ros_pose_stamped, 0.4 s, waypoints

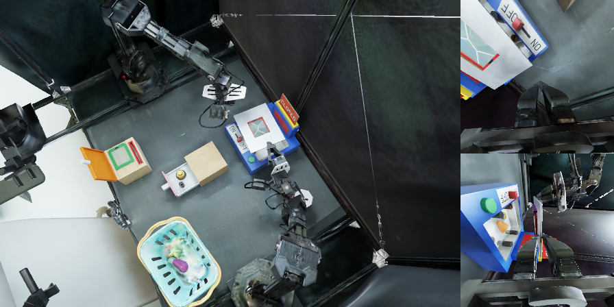R 266 -67 166, 14 98 -11, -5 12 99, 5. L 241 148 138, 17 -14 -98, -75 63 -22, 0. Camera -33 -301 1193, 15 26 -95, 86 -50 0
right_pose: {position: {x: 0.2657, y: -0.0665, z: 0.1655}, orientation: {x: 0.027, y: 0.745, z: 0.663, w: 0.069}}
right_gripper: {position: 0.0047}
left_pose: {position: {x: 0.2408, y: 0.1479, z: 0.1376}, orientation: {x: -0.421, y: 0.901, z: -0.100, w: 0.046}}
left_gripper: {position: 0.0000}

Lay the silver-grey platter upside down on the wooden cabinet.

right_pose: {position: {x: 0.1616, y: -0.0688, z: 0.2244}, orientation: {x: 0.096, y: 0.841, z: 0.516, w: 0.130}}
right_gripper: {position: 0.0000}
left_pose: {position: {x: 0.2055, y: 0.1493, z: 0.1428}, orientation: {x: -0.568, y: 0.780, z: -0.261, w: 0.014}}
